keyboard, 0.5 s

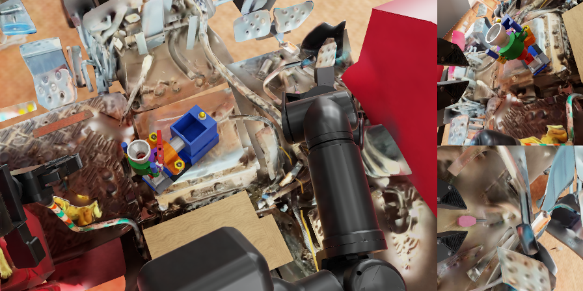R 263 1112 706, -12 70 71, 99 1 16, 30. L -300 789 347, 27 71 65, -93 37 -1, 21. Camera 1167, 0 90 44, 100 0 0

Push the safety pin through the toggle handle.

R> d2 f7 w1 k1 q1 x1
